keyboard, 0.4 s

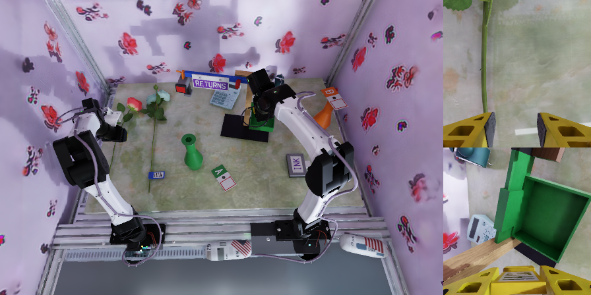R 139 715 595, 7 82 57, 13 56 -82, 29. L -465 876 574, 5 95 31, 100 -2 -8, 33. Camera 942, -2 86 51, 100 2 0

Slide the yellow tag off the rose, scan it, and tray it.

R> d2 f21 w20 k1 e1 x11 L> d53 r7 w19 i1 q2 j3
